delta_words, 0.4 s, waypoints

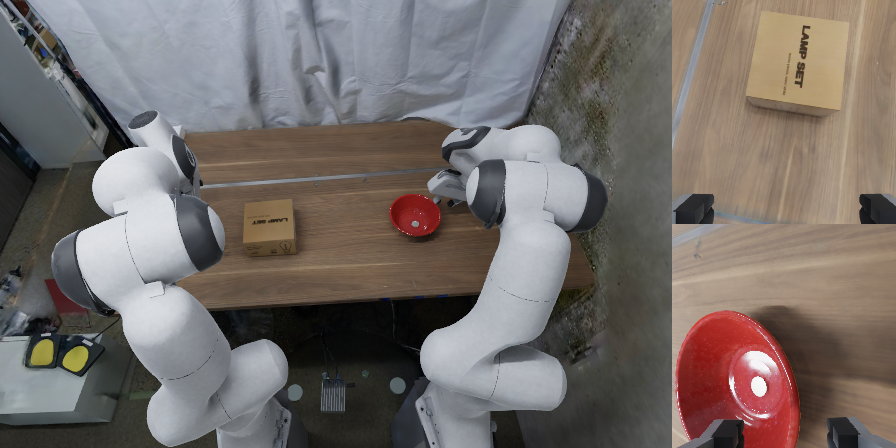R 319 1033 769, -47 88 -9, 87 48 14, 44. L -393 888 694, 15 99 2, 24 -1 -97, 78. Camera 1125, -2 83 55, 100 2 0

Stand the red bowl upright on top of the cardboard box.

R left 19 down 52 near 9 tipaway 1 open 2 L near 1
